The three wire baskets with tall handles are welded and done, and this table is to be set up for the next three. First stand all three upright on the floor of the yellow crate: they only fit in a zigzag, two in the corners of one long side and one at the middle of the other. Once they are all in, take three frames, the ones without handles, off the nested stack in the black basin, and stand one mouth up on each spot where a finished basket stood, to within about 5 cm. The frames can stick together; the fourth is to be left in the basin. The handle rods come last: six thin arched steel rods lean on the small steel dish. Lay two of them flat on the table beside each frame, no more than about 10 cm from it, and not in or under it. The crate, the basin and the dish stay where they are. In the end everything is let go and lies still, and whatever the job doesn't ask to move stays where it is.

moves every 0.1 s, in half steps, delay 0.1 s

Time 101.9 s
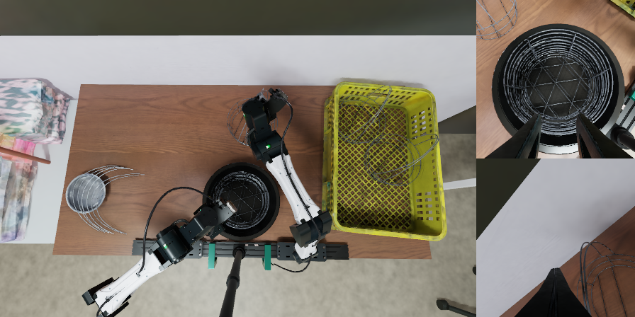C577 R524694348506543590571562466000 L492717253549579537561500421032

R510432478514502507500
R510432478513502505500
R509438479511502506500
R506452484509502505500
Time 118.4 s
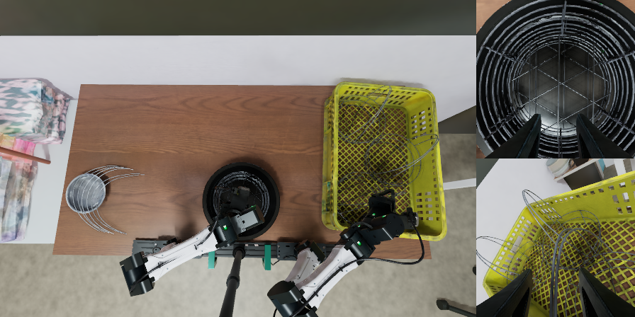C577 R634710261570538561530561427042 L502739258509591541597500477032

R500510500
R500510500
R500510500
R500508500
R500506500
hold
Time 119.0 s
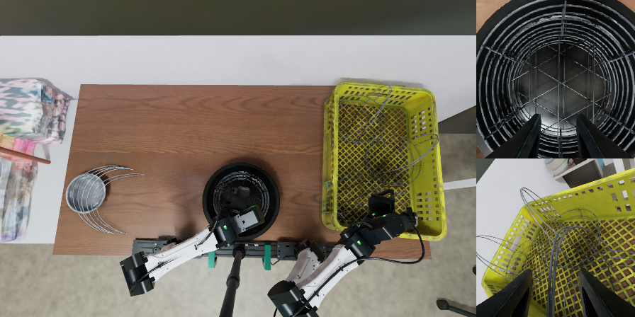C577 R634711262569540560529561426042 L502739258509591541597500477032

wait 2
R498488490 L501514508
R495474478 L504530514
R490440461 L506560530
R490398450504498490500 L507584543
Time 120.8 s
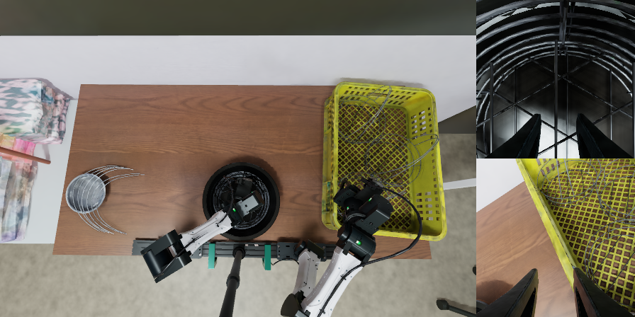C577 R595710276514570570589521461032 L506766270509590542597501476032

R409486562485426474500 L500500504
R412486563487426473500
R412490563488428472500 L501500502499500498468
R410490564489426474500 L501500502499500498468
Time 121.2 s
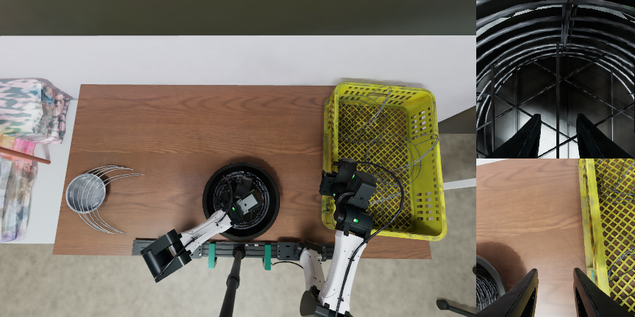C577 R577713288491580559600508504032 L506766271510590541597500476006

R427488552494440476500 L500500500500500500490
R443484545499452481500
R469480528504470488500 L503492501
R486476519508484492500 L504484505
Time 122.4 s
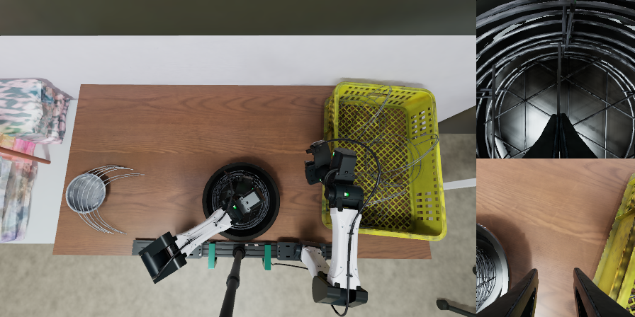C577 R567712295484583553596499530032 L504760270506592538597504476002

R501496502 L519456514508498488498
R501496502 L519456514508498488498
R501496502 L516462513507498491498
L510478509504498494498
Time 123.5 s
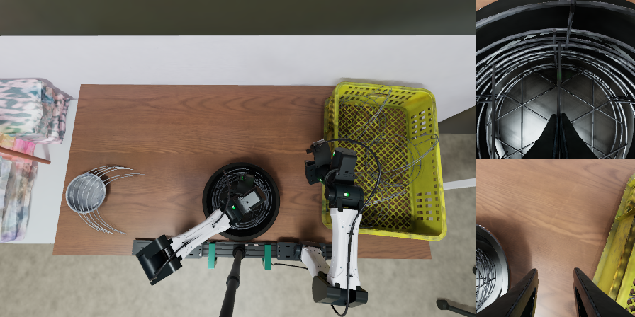C577 R567712295484583553596499530032 L506754271509591540597501476002

L478450520503496497498
L457446537503494497498
L420468562502488499498
L400494577500488500498
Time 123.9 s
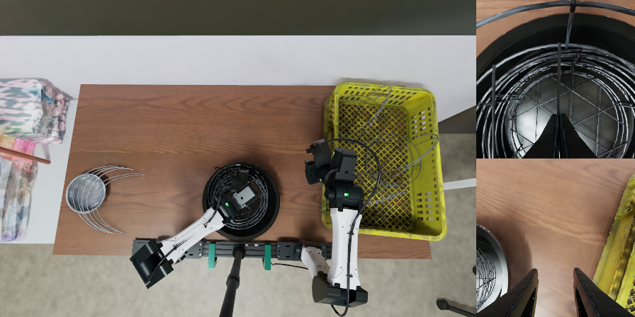C577 R567712295484583553596499530032 L496745280507590543599499487002

L384516581499490503498
L378532575496494506498
L374544566492496508498
L376546565490496506498
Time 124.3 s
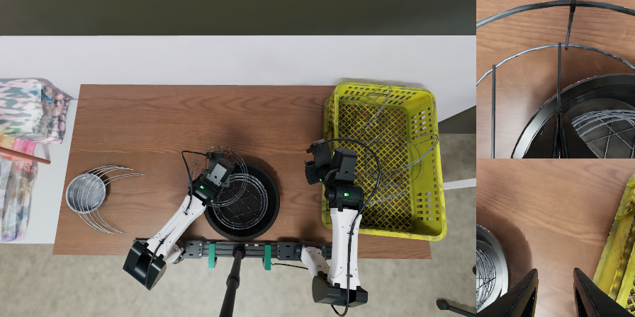C577 R567712295484583553596499530032 L477744295502588547600498500002

L378550566490496506498
L382556569487496505498
L387552578488498503498
L391538587494498500498
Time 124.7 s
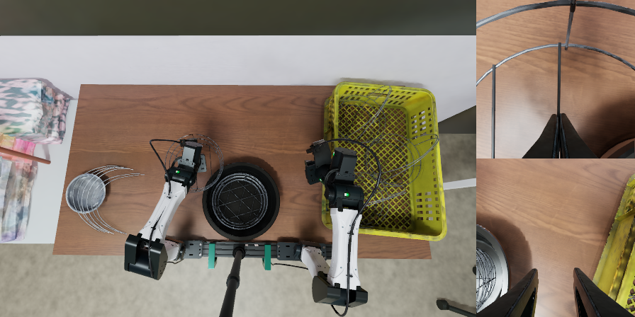C577 R567712295484583553596499530032 L450749309494590544599500514002

L393536592496498500498
L393542592496498500498
L393552592496500500498
L394558590496500500498
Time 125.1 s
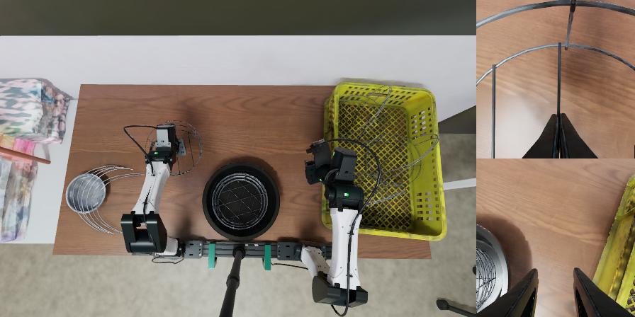C577 R567712295484583553596499530032 L428753325489590543597501523002

L394562590497500497498
L393564592497500497498
L393566592497500497498
L394570588497500497498
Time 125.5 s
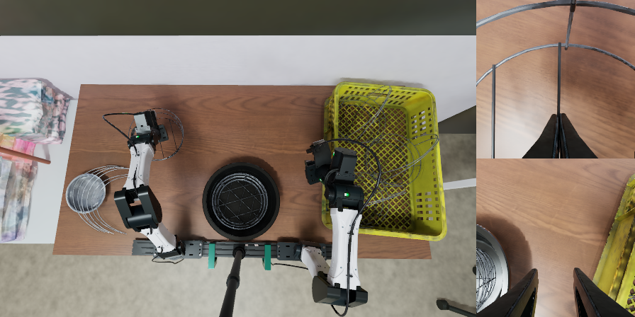C577 R567712295484583553596499530032 L407759341486589543595501530002

L400574581495502498498
L404578577495500498498
L433580558494502496498
L461580542496504495498
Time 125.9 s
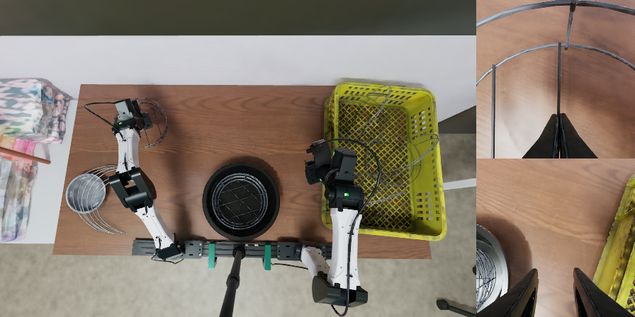C577 R567712295484583553596499530032 L389767353483589542594502535002

L490572522496508495498
L505562511496508495498
L509550505496508495498
L509540507497508497498
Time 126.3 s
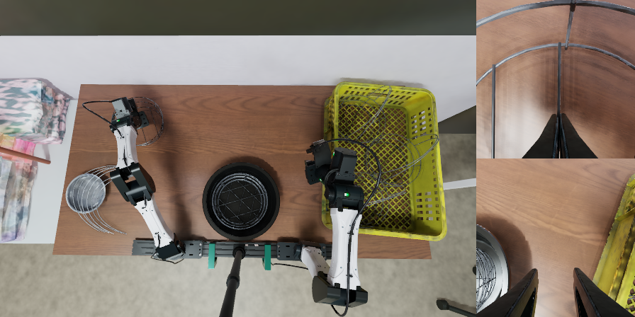C577 R567712295484583553596499530032 L388771354484590541594501534002

L509538505498508496498
L509540505497508497498
L510542502496506495498
L509542501496506495498
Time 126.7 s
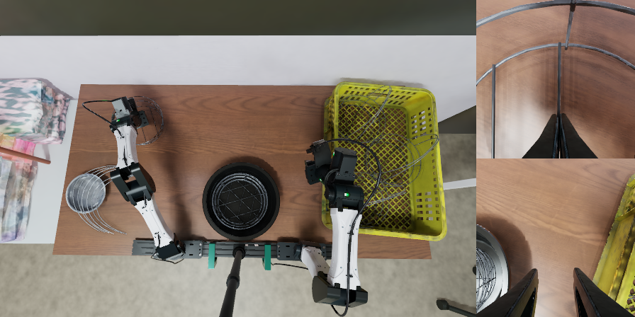C577 R567712295484583554596499530032 L388771355484589542594501534002

L510538498496506495498
L506524500
L504510498497502499530
L502506499498500501530
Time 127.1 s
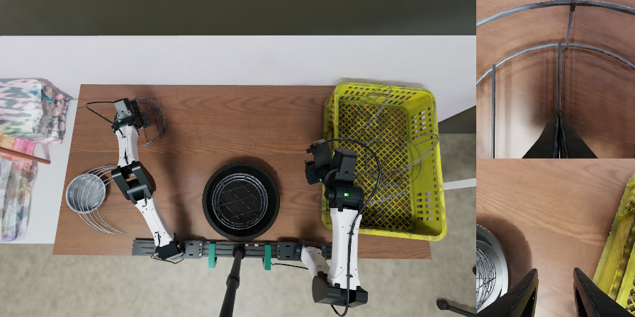C577 R567712295484583554596499530032 L389775355486590541595500531013

L502506499500500500518
L502506499
L501506497
L502508495
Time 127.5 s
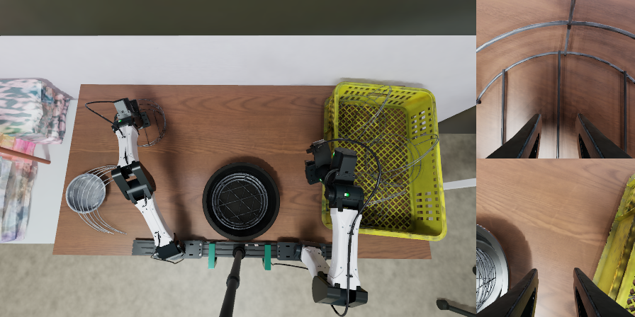C577 R567712295484583554596499530032 L388774356486590542595500531031

L502508495
L502508495
L502508495
L502508495
L502506495
L502506495
L501504497
hold
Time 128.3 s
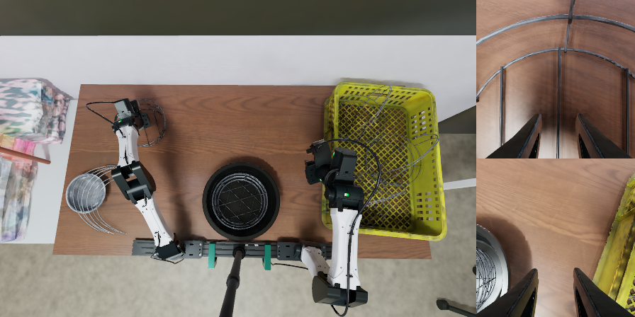C577 R567712295484583554596499530032 L389775355486590541595500531031

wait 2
L501478497
L504458494
L506412484
L508364482
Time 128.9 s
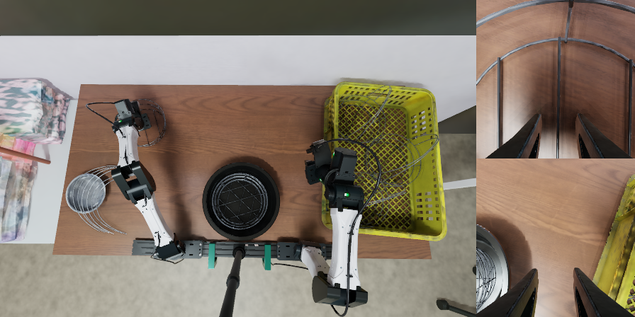C577 R567712295484583554596499530032 L390777352488593536595500531031

L516324472510502504500
L520298465518504508500
L552328443520514507500
L583376424515524505500
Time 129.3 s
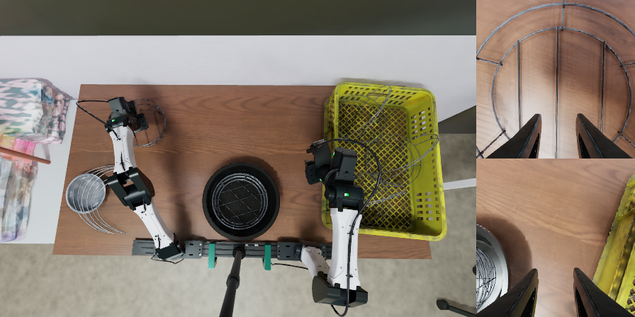C577 R567712295484583554596499530032 L393756344488592537595500530031

L610426411510534502500
L630450411507542501500
L633454409509546501500
L630448411513548499500
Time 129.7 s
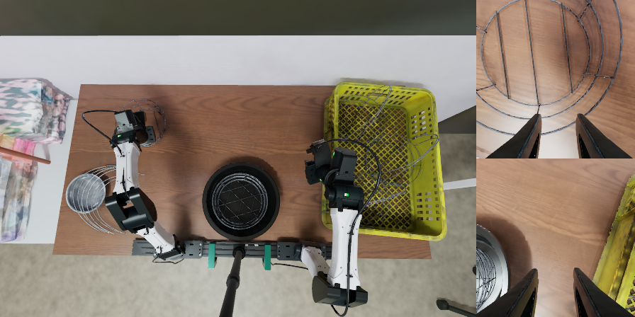C577 R567712295484583554596499530032 L414751325497592538600499510031

L627444410513550501500
L628446412515552500500
L630452411514556498500
L629456409514558498500
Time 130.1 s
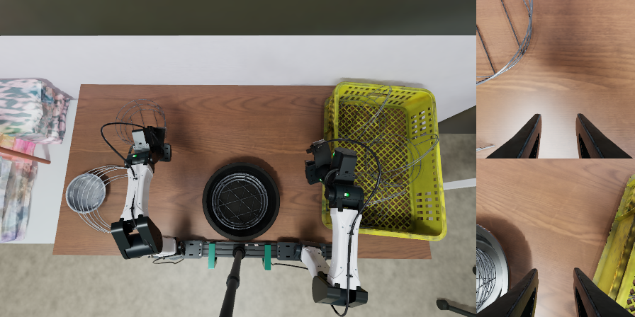C577 R567712295484583554596499530032 L432747311507591540599498487031

L628460407513560499500
L629462405512562497500
L628464401511566495500
L627468399511568495500
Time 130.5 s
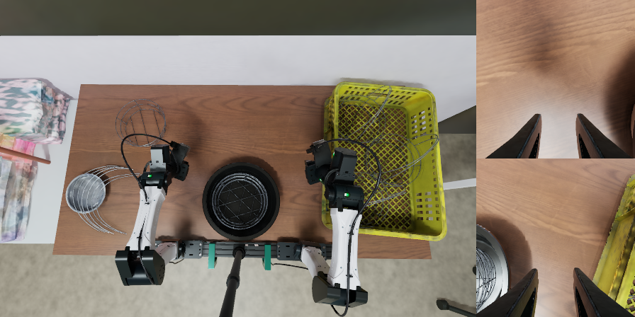C577 R567712295484583554596499530032 L455743293523590537587498451031

L626468397511572495500
L626470397510574494500
L625470395510574494500
L625472394510576492500
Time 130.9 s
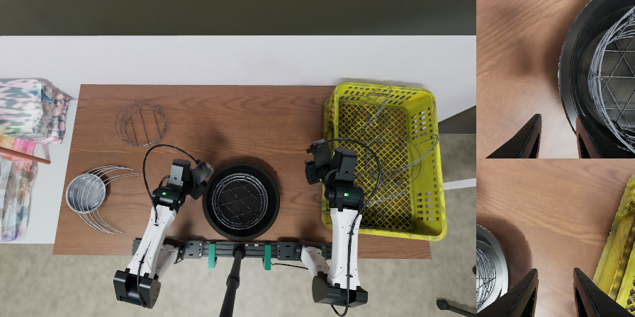C577 R567712295484583554596499530032 L474741279536589529565498424031

L621482400510572492500
L615494406507566491500
L587512440506544493500
L563524469504526494500
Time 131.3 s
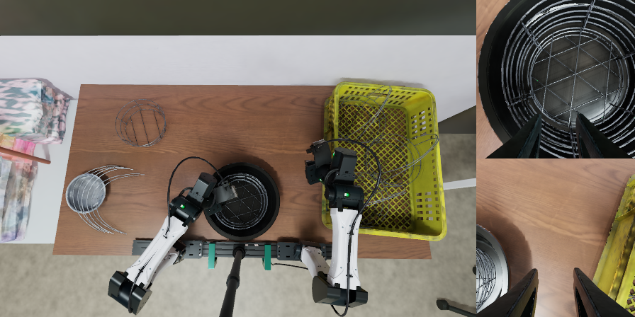C577 R567712295484583554596499530032 L494741265548586517533500406031

L531520487501510497500
L512512488
L506496493
L505492496
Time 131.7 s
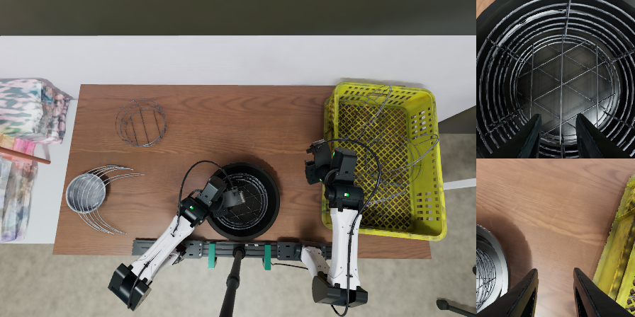C577 R567712295484583554596499530032 L497744263548586514529500404031

L505492496
L505492496
L504492498
L502492499
L500492500
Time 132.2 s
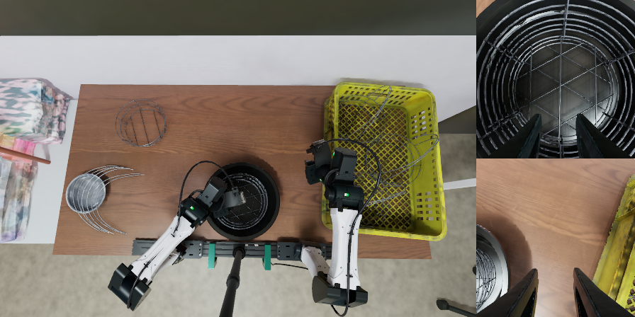C577 R567712295484583554596499530032 L498744263548586514529500404031

L500494500
hold
hold
hold
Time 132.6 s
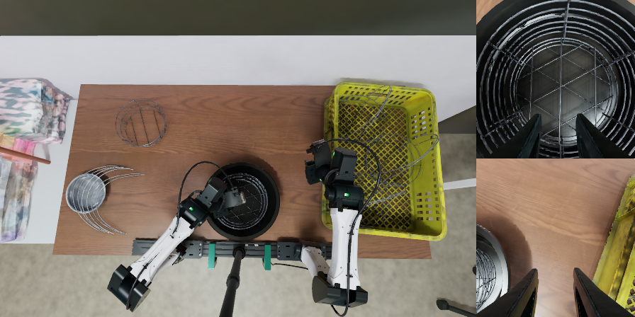C577 R567712295484583554596499530032 L498743263550586515529501404031

hold
L510514502
L517528504
L533560506
L542590508495498504500
L542608508492498508500
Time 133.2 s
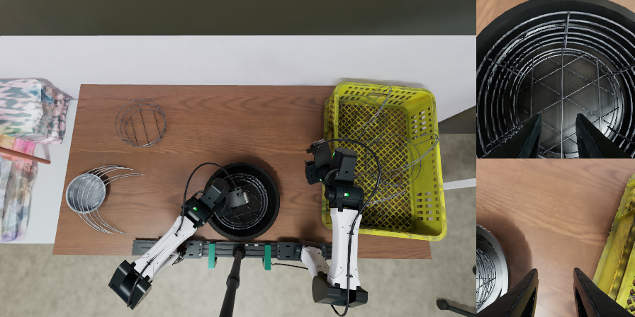C577 R567712295484583554596499530032 L506751265553583517527502404031

L538608508490496508500
L532590508492494508500
L526578506493494509500
L515558505495496509500
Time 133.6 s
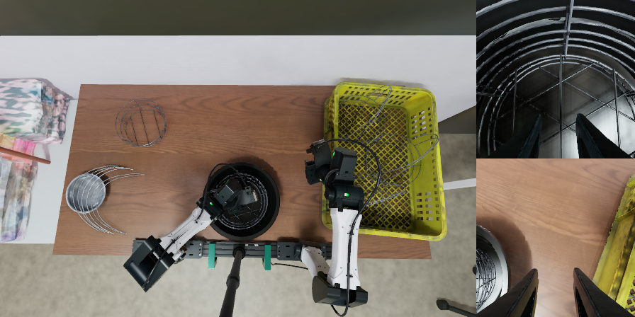C577 R567712295484583554596499530032 L512763267552584516527501404031

L508544503497496508500
L502526504498496505500
L498520501498498505500
L496518500498498505500
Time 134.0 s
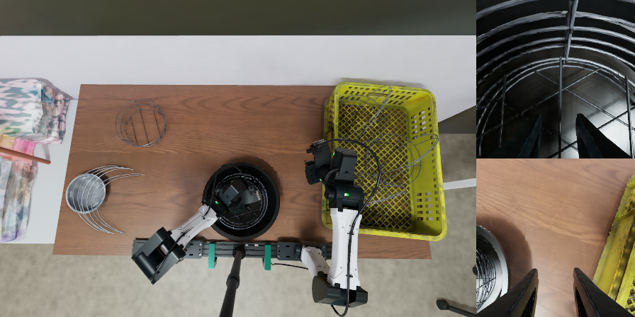C577 R567712295484583554596499530032 L514767267552584516528501404031

L496518500498498505500
L493518499498498505500
L494516500498498505500
L496514500498500505468
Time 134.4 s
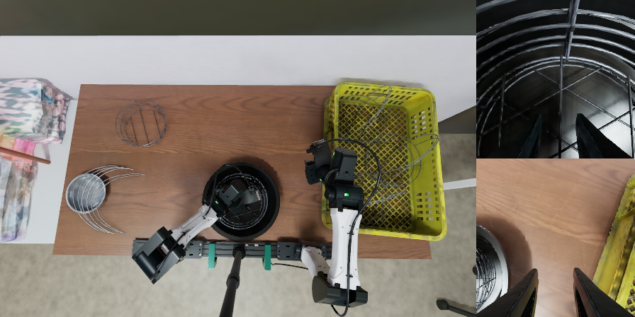C577 R567712295484583554596499530032 L513768267550585515529500404020

L498508501499500503468
L500502500498500501490
hold
L502494504
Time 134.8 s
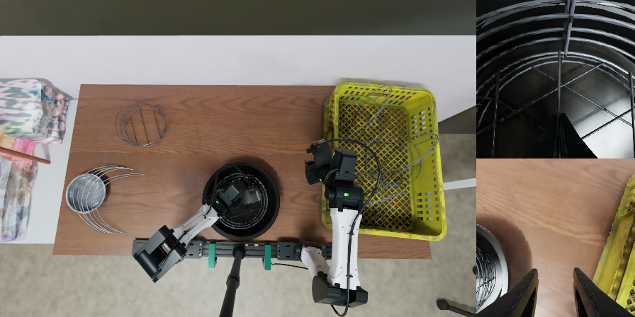C577 R567712295484583554596499530032 L513769267550585515529500404002

L504486505
L508466510
L514446514
L517430515505500496498
L520412517509500490498
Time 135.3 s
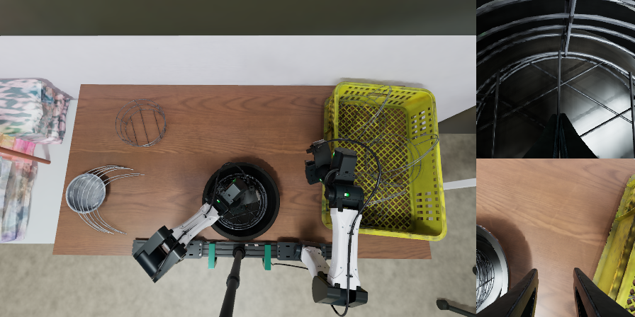C577 R567712295484583554596499530032 L511768266544589511529497404002

L523418519512500486498
L526430520513500484498
L522448517510500487498
L520454516509500490498
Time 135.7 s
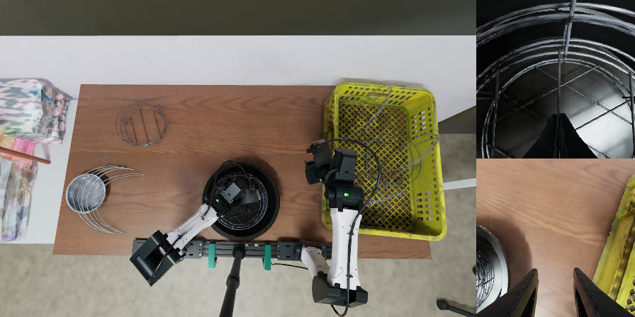C577 R567712295484583554596499530032 L512763266545588512529498404002

L520454516509502490498
L521454515509502490498
L519460514509502490498
L511474506504500494498
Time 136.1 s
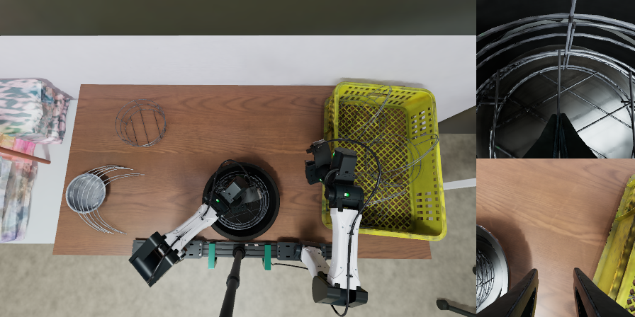C577 R567712295484583554596499530032 L514758268548586515529500404002

L504490500
hold
hold
hold
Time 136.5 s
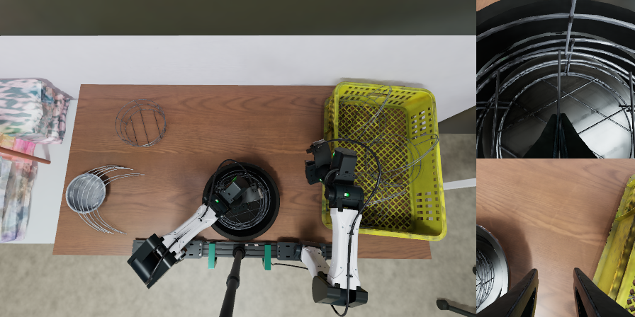C577 R567712295484583554596499530032 L514758268549586515529500404002

L501482502
L499464503
L487446536503488497498
L474436567504476494498
R479514485498496501500 L449456612503458497498
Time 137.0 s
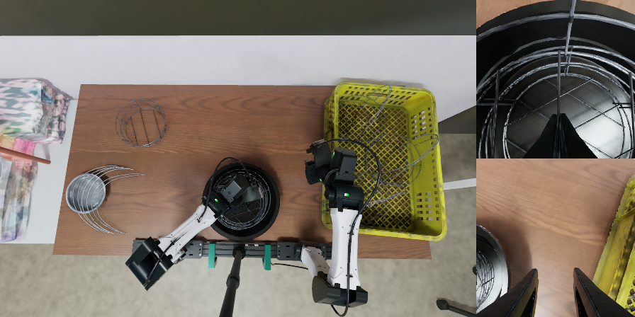C577 R567712295484583554596499530032 L513750271548586517533500406002

R455528471497492499500 L433478641501446497498
R417556442494482500500 L422498654498440501498
R395582420488480498500 L416518657493438505498
R389596410486478497500 L415524655493436505498
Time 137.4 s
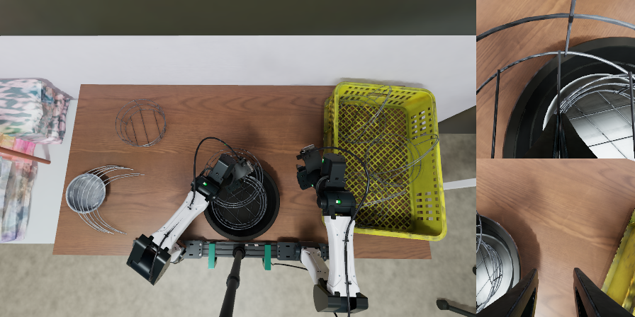C577 R551718287476582551590499544032 L501744299542584534563501422002

R391598411488480496500 L415522655493436505498
R394598412489480494500 L414532653495438504498
R396598411489478494500 L412542652495442504498
R398598413491478493500 L411566646493448505498
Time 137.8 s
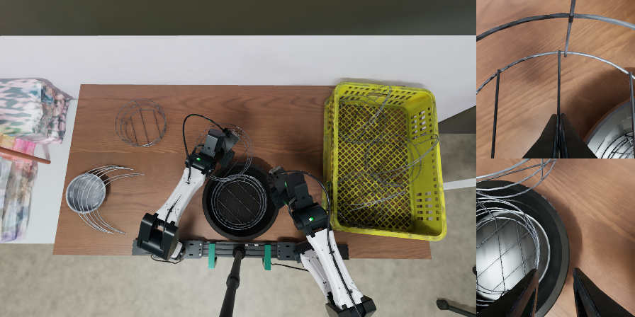C577 R531729274466583544579500561032 L490745321532584544581500442002

R403598413492478492500 L413578645494452502498
R424586428492486492500 L414592640495458504498
R446576444492492490500 L415600638497460503498
R481558471494502490500 L419602632497464503498
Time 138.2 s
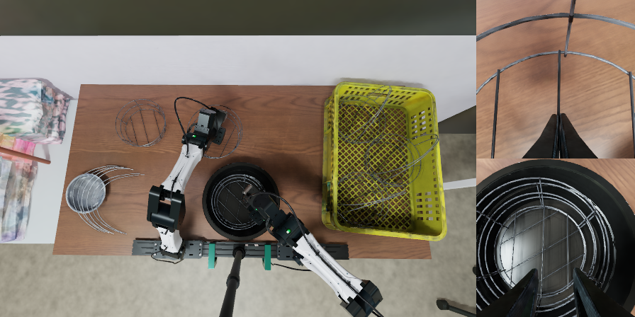C577 R513739261458583536567502574032 L479755345522584549592499461002

R505544485495506489500 L419604627497464503498
R516532496498508490500 L432598596495472504498
R514528498498508490500 L443596565493478503498
R514528496496506491500 L459578532493486503498
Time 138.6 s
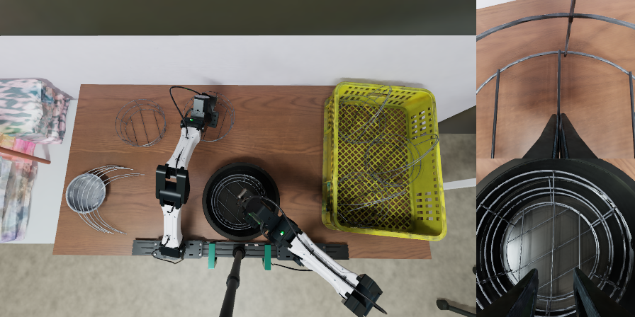C577 R511741260459584536568501574032 L471767363515584552596499474002

R514528496496506491500 L470564517495490504498
R512524497497504493500 L474548506495492504498
R507514497 L476538506497494503498
R504506498 L476536504497494503498
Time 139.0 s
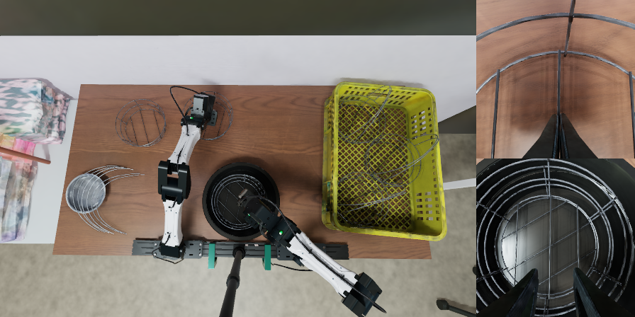C577 R513744259463586536569500572032 L470771364514584552597499476002

L477538503497494503498
L477540501495494504498
L476540499495494504498
L478536499495496504498
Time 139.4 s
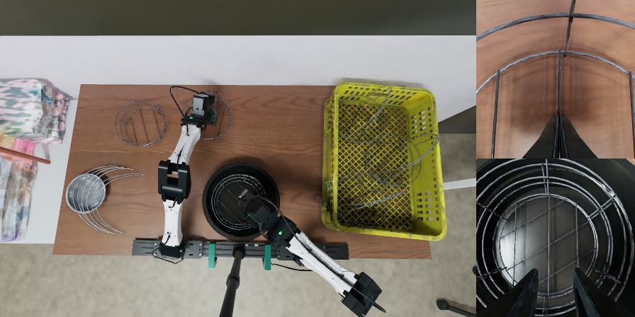C577 R513744259463586536569500572032 L468773365513585552597499477002

L482526499497496503498
L490514498496498502530
L498506496498500501530
L503506497498500501518
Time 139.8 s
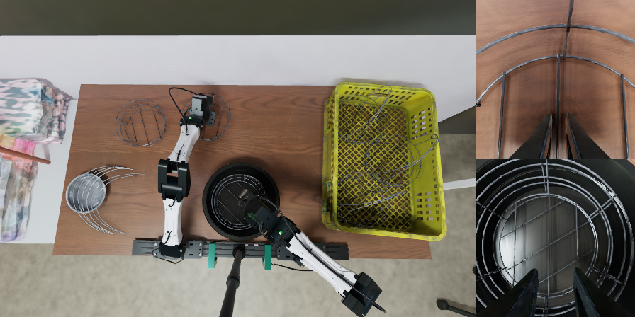C577 R513744259463586536569500572032 L467774365511585551598500478031

L503506497
L503506497
L503506497
L503504497
L503504497
L503502497
L503502497
L504502498
R491516504 L502478495
R482530510 L500454494
